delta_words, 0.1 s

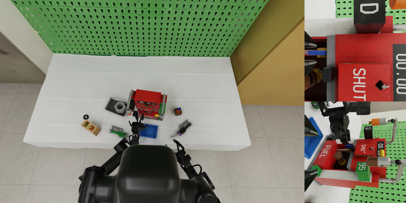R 136 1043 175, -52 17 84, 85 0 53, 54. L -70 1093 399, 16 1 99, 99 0 -16, 21. Camera 1249, 2 91 42, 100 -2 0

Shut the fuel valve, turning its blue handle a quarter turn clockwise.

R right 0 close 1 L up 2 away 10 tipaway 0 close 1
